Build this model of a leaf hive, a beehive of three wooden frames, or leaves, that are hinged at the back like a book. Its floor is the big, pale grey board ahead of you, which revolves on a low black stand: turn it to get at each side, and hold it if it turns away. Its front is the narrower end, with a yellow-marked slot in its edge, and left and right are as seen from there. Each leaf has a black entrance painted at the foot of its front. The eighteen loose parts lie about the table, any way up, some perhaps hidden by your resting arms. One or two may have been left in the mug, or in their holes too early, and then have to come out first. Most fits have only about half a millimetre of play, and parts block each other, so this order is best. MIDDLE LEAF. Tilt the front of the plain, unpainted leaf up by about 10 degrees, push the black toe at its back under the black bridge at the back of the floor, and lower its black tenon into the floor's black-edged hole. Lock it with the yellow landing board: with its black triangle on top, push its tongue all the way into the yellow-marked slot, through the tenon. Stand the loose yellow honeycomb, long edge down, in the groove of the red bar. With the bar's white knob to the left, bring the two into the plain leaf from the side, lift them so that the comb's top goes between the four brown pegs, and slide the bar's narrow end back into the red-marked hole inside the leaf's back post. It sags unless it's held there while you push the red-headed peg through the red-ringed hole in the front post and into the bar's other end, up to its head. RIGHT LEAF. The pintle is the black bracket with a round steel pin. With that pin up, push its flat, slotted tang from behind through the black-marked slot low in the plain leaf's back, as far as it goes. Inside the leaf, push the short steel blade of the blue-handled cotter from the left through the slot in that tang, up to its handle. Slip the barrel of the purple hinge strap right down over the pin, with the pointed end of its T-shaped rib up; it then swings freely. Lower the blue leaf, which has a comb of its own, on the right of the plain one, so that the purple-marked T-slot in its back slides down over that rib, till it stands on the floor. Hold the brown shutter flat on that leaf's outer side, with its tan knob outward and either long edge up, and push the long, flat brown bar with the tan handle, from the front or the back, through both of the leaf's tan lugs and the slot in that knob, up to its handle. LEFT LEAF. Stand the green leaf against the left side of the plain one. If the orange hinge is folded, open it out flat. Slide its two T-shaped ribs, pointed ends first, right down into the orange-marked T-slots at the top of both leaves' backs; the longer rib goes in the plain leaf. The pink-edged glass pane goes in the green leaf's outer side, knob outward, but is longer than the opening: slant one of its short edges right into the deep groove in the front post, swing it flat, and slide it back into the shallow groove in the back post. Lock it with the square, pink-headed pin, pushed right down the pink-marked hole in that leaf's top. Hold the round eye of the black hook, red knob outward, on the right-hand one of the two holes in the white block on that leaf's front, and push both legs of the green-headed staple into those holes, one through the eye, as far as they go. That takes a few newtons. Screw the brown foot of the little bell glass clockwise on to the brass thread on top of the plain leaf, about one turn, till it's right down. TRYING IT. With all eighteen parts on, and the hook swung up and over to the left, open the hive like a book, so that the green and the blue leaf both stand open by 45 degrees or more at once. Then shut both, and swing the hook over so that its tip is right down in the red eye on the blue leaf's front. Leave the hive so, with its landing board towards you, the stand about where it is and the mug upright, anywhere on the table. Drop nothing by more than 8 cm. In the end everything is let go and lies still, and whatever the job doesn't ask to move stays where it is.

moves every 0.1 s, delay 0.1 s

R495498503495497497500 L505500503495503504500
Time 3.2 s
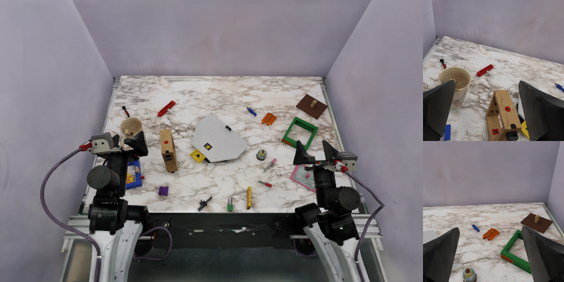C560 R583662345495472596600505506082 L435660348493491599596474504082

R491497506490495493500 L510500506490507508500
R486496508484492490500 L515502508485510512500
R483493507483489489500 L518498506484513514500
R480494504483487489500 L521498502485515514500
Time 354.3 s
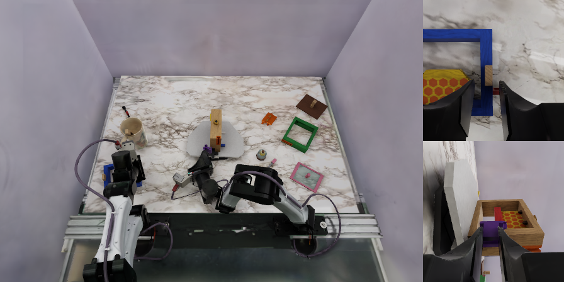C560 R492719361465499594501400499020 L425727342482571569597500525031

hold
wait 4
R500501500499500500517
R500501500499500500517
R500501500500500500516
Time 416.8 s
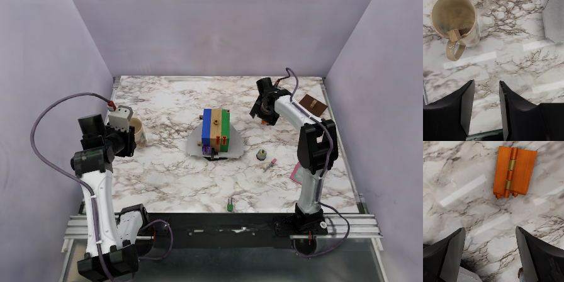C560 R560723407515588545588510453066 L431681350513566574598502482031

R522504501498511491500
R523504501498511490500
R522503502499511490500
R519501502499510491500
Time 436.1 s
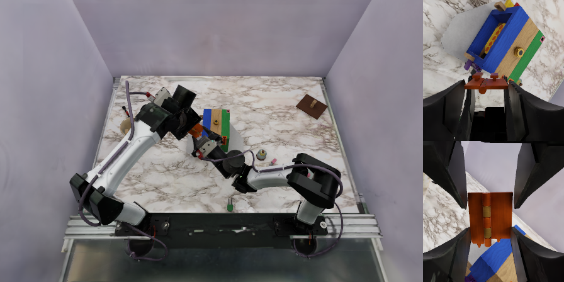C560 R488683365434483573570450551051 L483678367507579560572454552050

L501500500500499499460
L501500500500500499460
L500500500500499499460
hold
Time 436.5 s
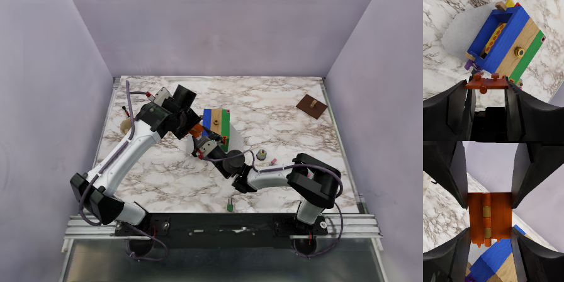C560 R488683365434483573570450551051 L483678367507579560572454552050

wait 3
R500501500500500500514
R500501500500500500513
R500501500500500500512
hold
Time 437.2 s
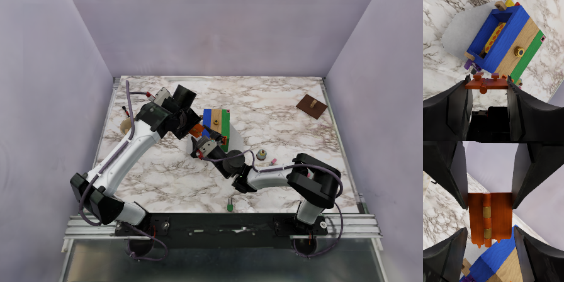C560 R488683365434483573570450551062 L483678367508580560571453552050

hold
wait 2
R503503496
R507504491
R512506487
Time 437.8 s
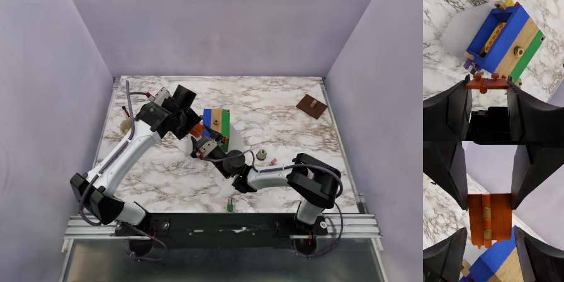C560 R489683365434483573570450551062 L483678367508580560571453553050

R514505484
R511500487
R510498489
R509500491
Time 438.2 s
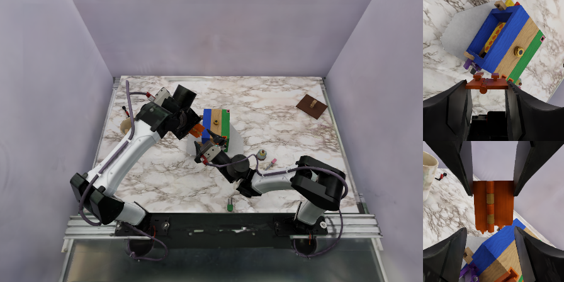C560 R491684361433483572569450552062 L483678367508580560571453553050

R510503490
R509503490
R509502491
R509502491
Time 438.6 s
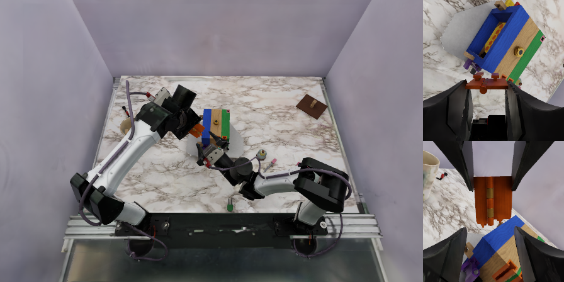C560 R493685359433483572569450552062 L483678367508580560571453553050

R509502492
R507502494
R505502496
R504501498
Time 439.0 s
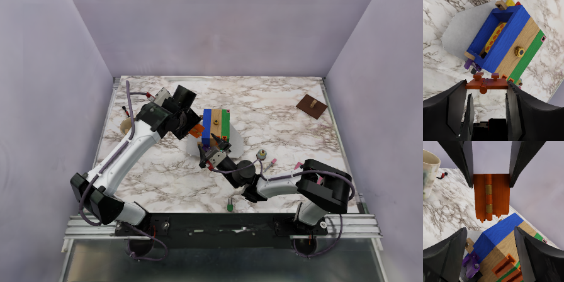C560 R495685357433482572569450552062 L483678367508580560571454553050

R503502498
R503503498
R503503498
R502503498
R502501499
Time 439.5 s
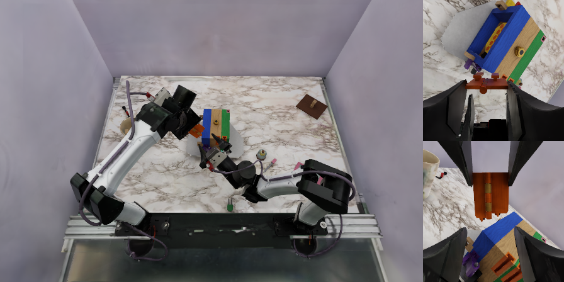C560 R496685357433483573569450552062 L483678367508580560571454553050

hold
hold
hold
hold
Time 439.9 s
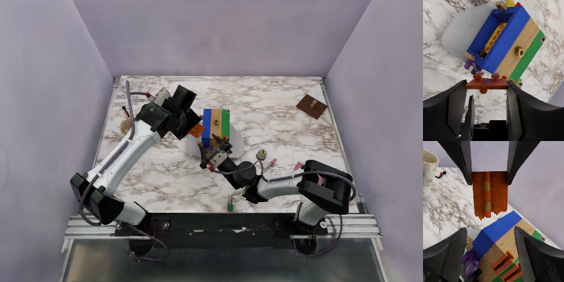C560 R496685357434482573570450551062 L483678367507580560571453553050

hold
R514504502496503495500
R529507504493505490500
R531507505492506489500
R536512505490506487500
R537526506488507484500
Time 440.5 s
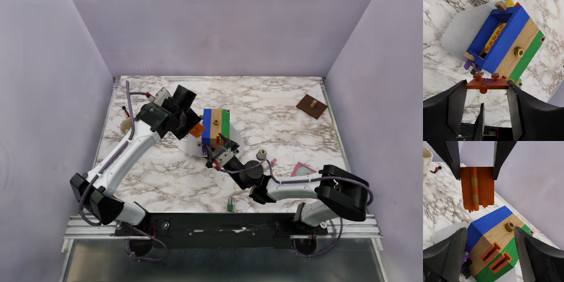C560 R504680356436485576570449550062 L483678367508579560571453553050

R538539505485507481500
R541540503485508481500
R543539501485508482500
R533536500487506485500
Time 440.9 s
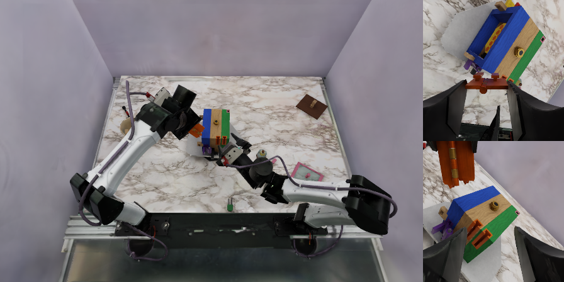C560 R516685357440500580567445550062 L483678367508579560571453553050

R528535502487506486468
R522534505487506486468
R520535516485507483477
R519531526483508483500
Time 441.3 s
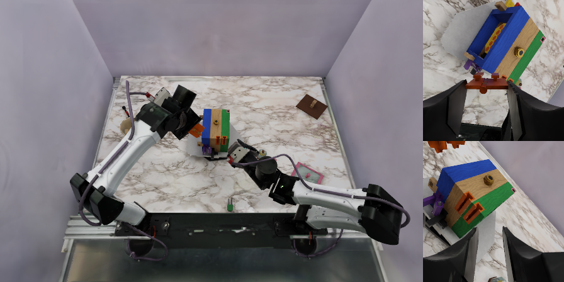C560 R524692357446514583563441551031 L483678367508579560571453553050

R517524533482509484500
R514520534480508485500
R516524529478506485500
R519526526477506486500
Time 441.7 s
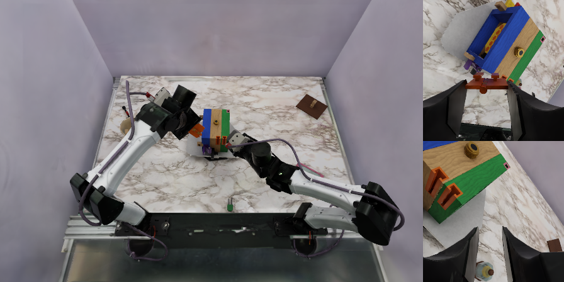C560 R531696369459533585560440552031 L483678367508579560571453553050

R525528523475507487500
R528528521474508488500
R532528517473509489500 L509498502501506506490
R535529513472510490500 L518495504503511511490
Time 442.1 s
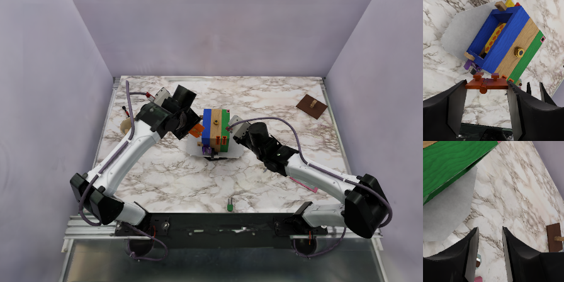C560 R539701377472553580559443558031 L483678367507579560571453553050

R538530507471510491500 L526493505504516516490
R540530504470511493500 L533493506504519519490
R541528499470512494500 L533495503504520521490
R541526495470513495500 L529497501504520523490
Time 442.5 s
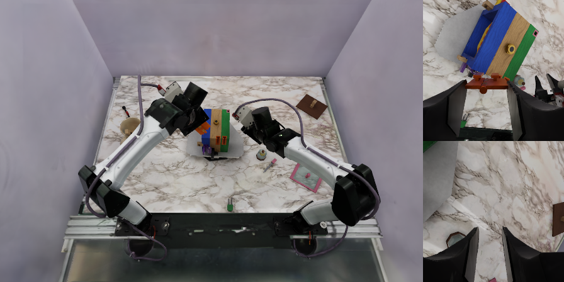C560 R552707382486572569562452562031 L492675369506577564583460539050

R540524490470513496500 L528497499505520524490
R541523487470514497500 L528497498505520524490
R541522482470514498500 L529498497505519524490
R541522479470515498500 L529499496505519524490
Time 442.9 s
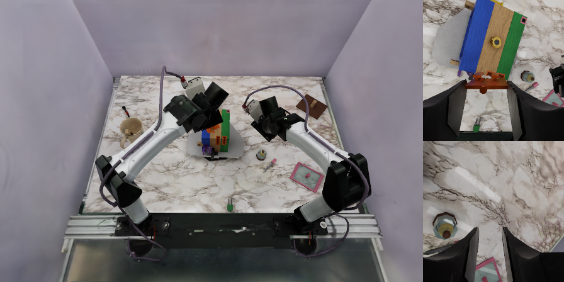C560 R564711382498586552569464563031 L502674370505574567594474521050

R539521474470515499500 L527500494506518524490
R538520472470516499500 L525500493506517523490
R536519468470517499500 L517503494505513520490
R535518466470517499500 L511505496504510516490
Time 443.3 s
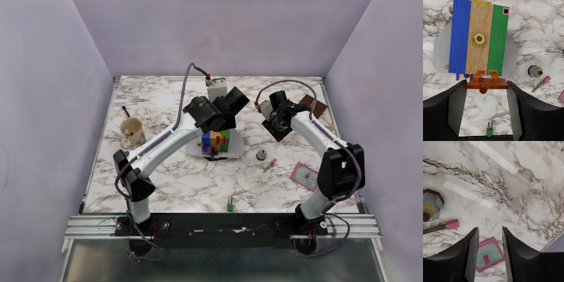C560 R577716378506595531578476558031 L511673368504571571599490505050

R534517463470517499500 L503510498502506512490
R533515461470517499500 L501513499501504509490
R531512459470517499500 L502518499500503507490
R529509458470517499500 L503520498500503506490
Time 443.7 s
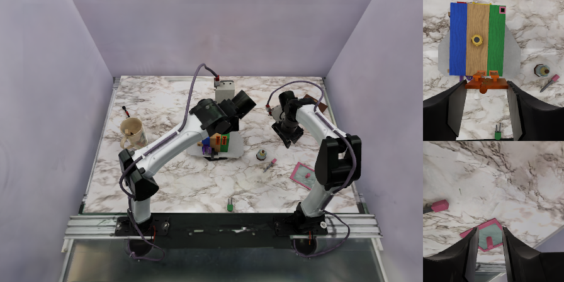C560 R588721371511599508586486550031 L511676368501570571600497501050

R527508456469517498500 L503517498501503504490
R526507455469517498500 L504513498502502502490
R518504463475513498500 L504505498502502501490
R515501463476512498500 L503496498503502500490
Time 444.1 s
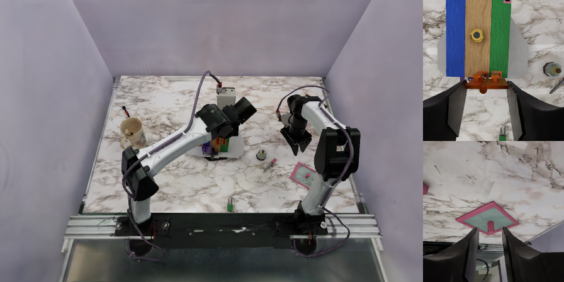C560 R596725363513598485592494539031 L511683368499571570600500501050

R513497466478511498500 L502494497502502501490
R514497467478511498500 L501495496502502501490
R512497472481510498500 L501495496502502502490
R511495473482509498500 L501496496502502502490
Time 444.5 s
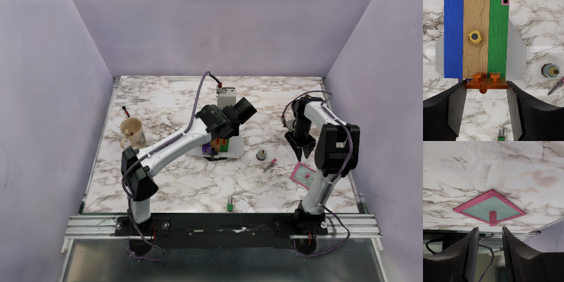C560 R599726357512595472595498532031 L512683369500571571600499501050

R509493476483507498500 L500495496
R508493476483507498500 L500496497
R509493476483506498500 L499497498
R508493476483506499500 L498499500
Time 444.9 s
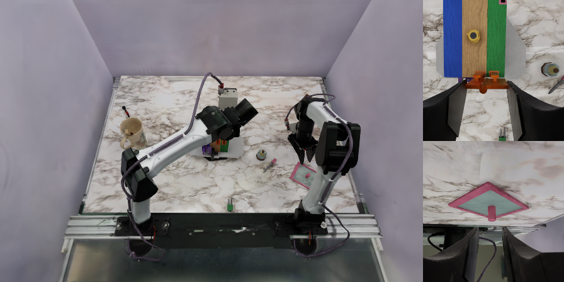C560 R601726354511593466596499528031 L512681368500570572600500499050

R508492477483506499500
R508492477483506499500
R506492480485505499500
R504491482487504499500
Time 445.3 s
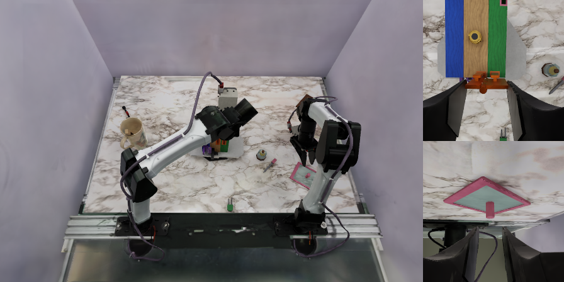C560 R603727352510591460597500524031 L512681368500569572600500499050

R502491484488503499500
R501491485489503499500
R501491485489503499500
R501491485489503499500
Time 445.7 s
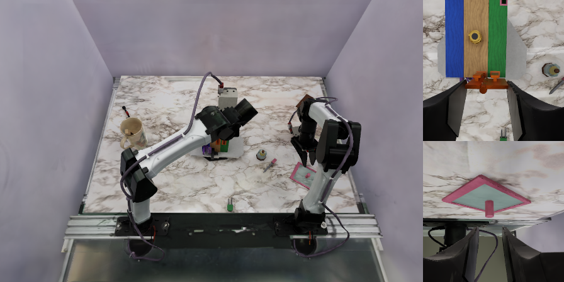C560 R603726351511591459597499524031 L512681368500569572600501499050

R501492486489502500500
R501492487491502500500
R501493489493501500500
R500494492496500500500
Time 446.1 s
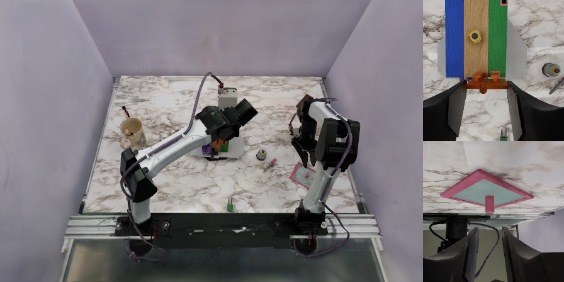C560 R604725349510587452598500522031 L512681368500569572600501499050

R500496496
R499498499
hold
hold
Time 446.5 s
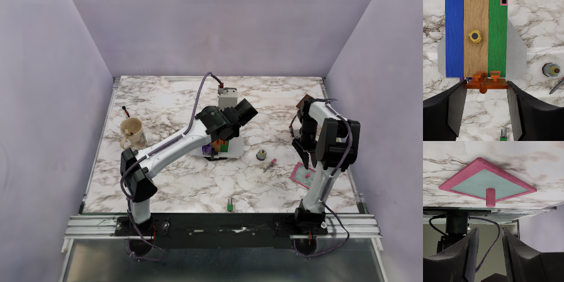C560 R604724347510586450598501521031 L512681368500569572600501499050

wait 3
L501501499
L501501499499501501490
L501501498
L502501498498502501490
L502502498
L503503498
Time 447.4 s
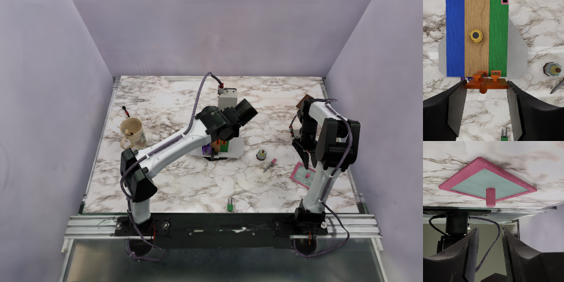C560 R604724347510586450598501521031 L512682367500570572600502499050

L503503499
L503503499
L503502499
L503503499
L504502499
L504503499
L504503499
L503502499
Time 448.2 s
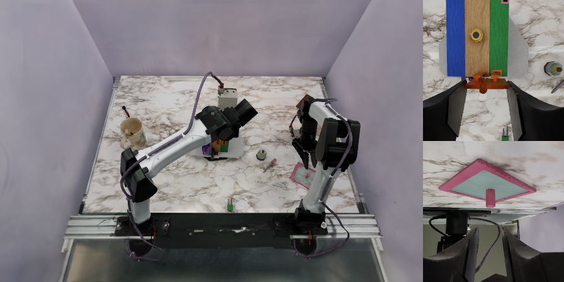C560 R604724348510586450598501521031 L512682367500570571600502498050

L503502499
L502502500
L502501500
L502501500
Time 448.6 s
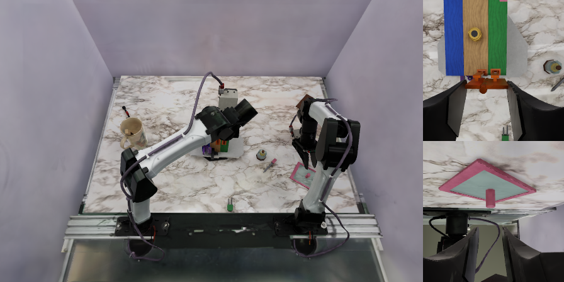C560 R604724348510586450598501521031 L512682367501571571600501497050

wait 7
L502501501
L502502502
L502502502
L501502502
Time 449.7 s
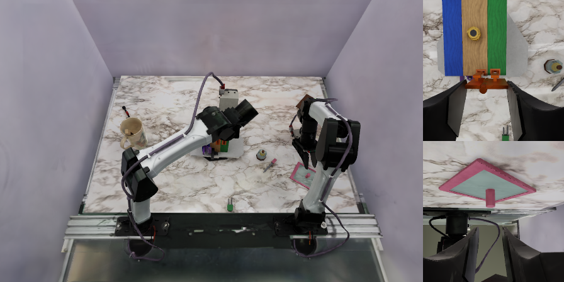C560 R604724348510586451598501521031 L512683367500571570600502497050

L501503501
L500504501
L499506500
L499506500
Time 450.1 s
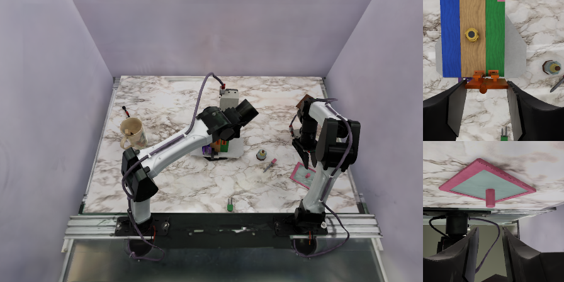C560 R604724348510586451598501521031 L513683367501571571600502497050

L499505500
L499502500
hold
hold
hold
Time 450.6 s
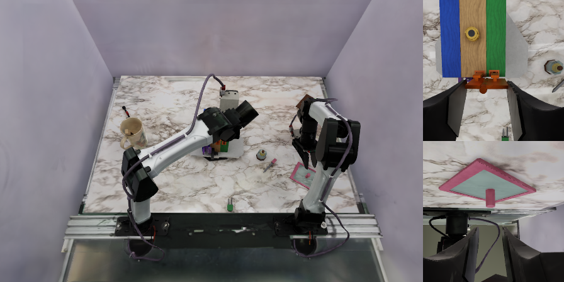C560 R604724348510586451598501521031 L513685367500571570600502497050

hold
hold
L500497500
L500496500
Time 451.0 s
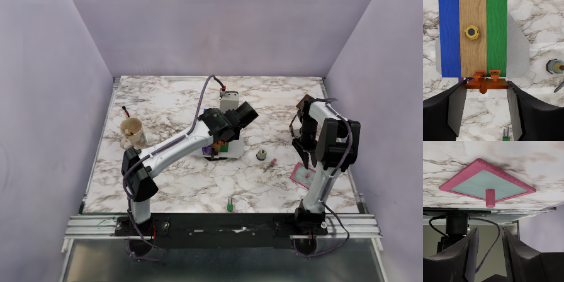C560 R604724348510586451598501521031 L513686367500571570600503497050

L500495500
L500495500
L500495500
L500498500
L500501500
L500503500
L500506500
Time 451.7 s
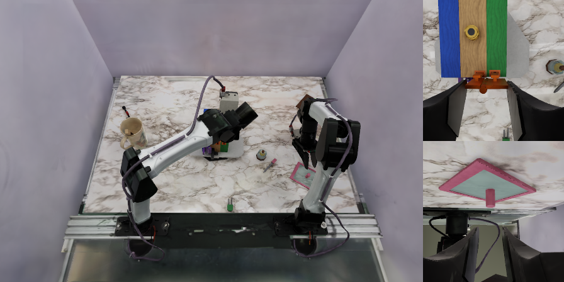C560 R604724348510586451598501521031 L512686367500571571600502497050

L500508500
L501510501
L501509500
L501511501
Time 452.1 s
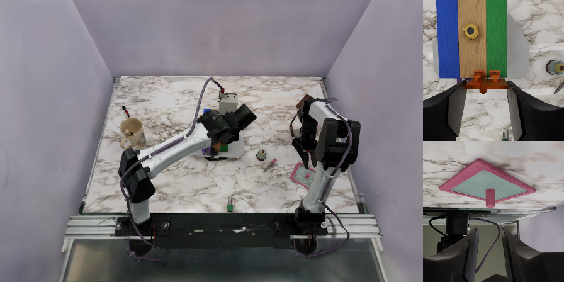C560 R604724348510586451598501521031 L512688367501571571600502497050

L500511501
L500510501
L500510500
L500511501
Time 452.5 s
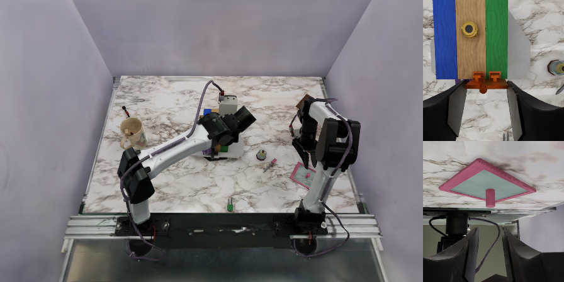C560 R604724348510586451598501521031 L512690367501570571600501497050

L500512501
L500513501
L501511501
L501509501
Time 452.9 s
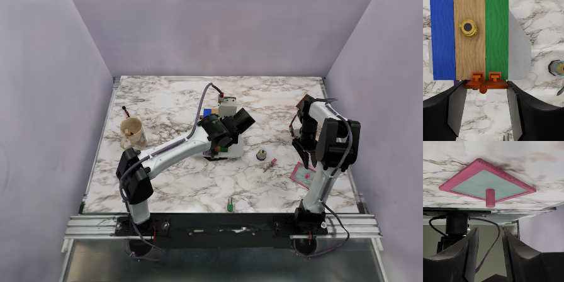C560 R604724348510586451598501521031 L512692367501570571600501497050

L500500500500500500490
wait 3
L500502500
L500503500
L500504500
L500506500
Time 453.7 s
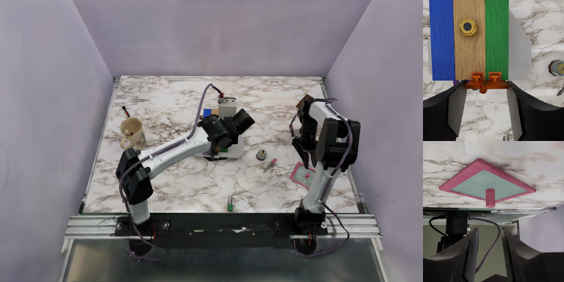C560 R604724348510586451598501521031 L512693367502570571600501497050

L500507500
L501509500
L501510500
L501511500
